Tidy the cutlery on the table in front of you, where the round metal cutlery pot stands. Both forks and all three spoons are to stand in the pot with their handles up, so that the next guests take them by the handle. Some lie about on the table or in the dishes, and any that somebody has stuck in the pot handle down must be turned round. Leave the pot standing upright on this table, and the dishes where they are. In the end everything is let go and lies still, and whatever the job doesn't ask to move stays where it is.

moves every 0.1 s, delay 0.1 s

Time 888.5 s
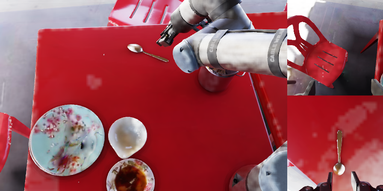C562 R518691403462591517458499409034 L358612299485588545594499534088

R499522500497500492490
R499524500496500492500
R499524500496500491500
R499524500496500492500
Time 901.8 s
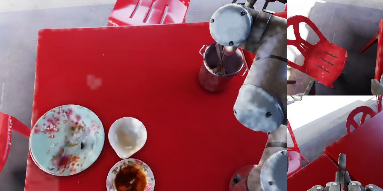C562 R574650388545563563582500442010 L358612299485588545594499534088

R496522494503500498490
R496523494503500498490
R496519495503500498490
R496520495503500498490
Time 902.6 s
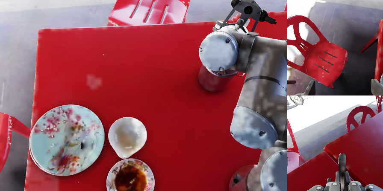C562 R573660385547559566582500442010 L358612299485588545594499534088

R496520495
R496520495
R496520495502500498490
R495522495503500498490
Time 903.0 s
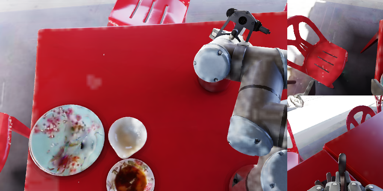C562 R572665384548557567582500442010 L358612299485588545594499534088

R495523494503500498490
R495523494503500498490
R495520495503500498490
R495520495503500498490
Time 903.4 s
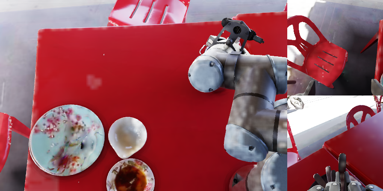C562 R571670383549554568582500442010 L358612299485588545594499534088

R495520495503500498490
R495522495503500498490
R495523494503500498490
R495522495503500499490
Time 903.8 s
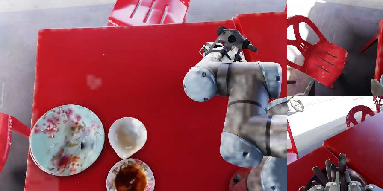C562 R570675381550552570581499442010 L358612299485588545594499534088

R495521495503500499490
R496520495503499499490
R496516496502499499515
R497512497502499499515
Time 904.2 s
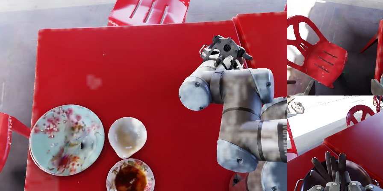C562 R569680380550549571582500442010 L358612299485588545594499534088

R498508498501500499515
R498504499501500500515
R498497497500500500505
R498490496
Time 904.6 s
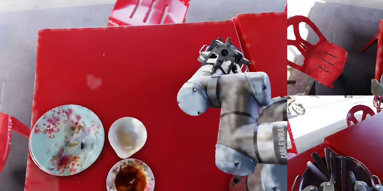C562 R569682380550549571582500442025 L358612299485588545594499534088

R498484494
R497480493
R497477492
R498481493
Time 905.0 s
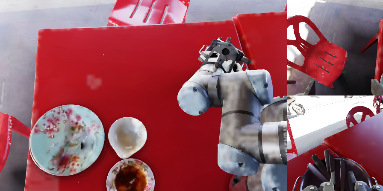C562 R569678378550549571582500442025 L358612299485588545594499534088

R498481493500500500535
R498480493500500500535
R498479493500500500535
R497477492500500501535
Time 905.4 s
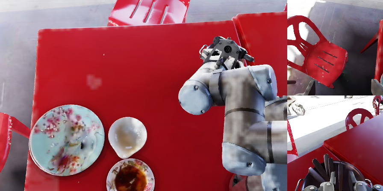C562 R569673377551548571582499442041 L358612299485588545594499534088

R498480493500500501519
R498485495
R498491497
R498495498
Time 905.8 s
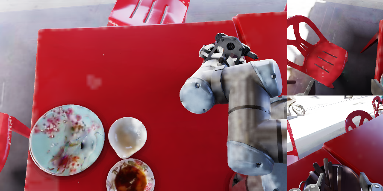C562 R569669375550549571582500442060 L358612299485588545594499534088

R498497499
R498499499
R499499500
hold
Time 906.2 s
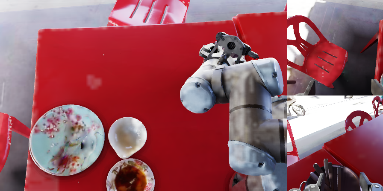C562 R568668375550549571582500442060 L358612299485588545594499534088

R493498496
R476494484498499501500
R455486464497499501500
R436475440496499501500
R427462417497499501500
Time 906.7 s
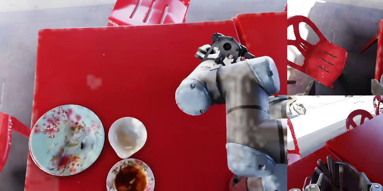C562 R561666370549551571582500443060 L358612299485588545594499534088

R429450400499500500500
R448458418
R459453416502501498500
R472453423504501498500
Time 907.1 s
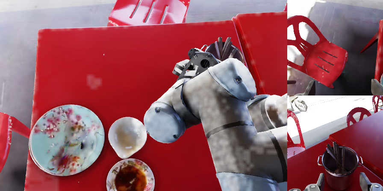C562 R545656349549552570582499443060 L358612299485588545594499534088

R480459436504501498500
R488470454504501499500
R494481472
R497490485
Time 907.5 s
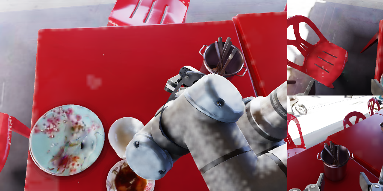C562 R540647335550549571582500443060 L358612299485588545594499534088

R499495493
R499498497
hold
hold
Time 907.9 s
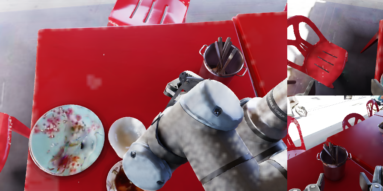C562 R540645333550549572582501442060 L358612299485588545594499534088

hold
hold
hold
hold
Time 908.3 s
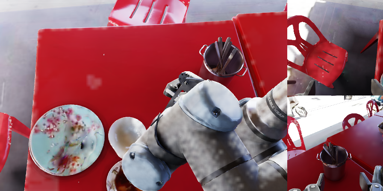C562 R539645333550548572582501442060 L358612299485588545594499534088

hold
hold
hold
hold
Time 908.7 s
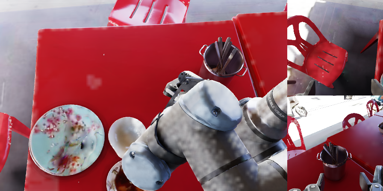C562 R540645333550548572582500442060 L358612299485588545594499534088

hold
hold
hold
hold
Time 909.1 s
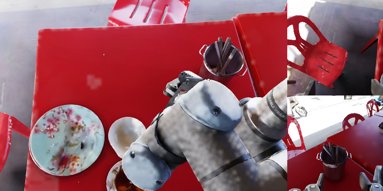C562 R540646333550548572582501442060 L358612299485588545594499534088

done
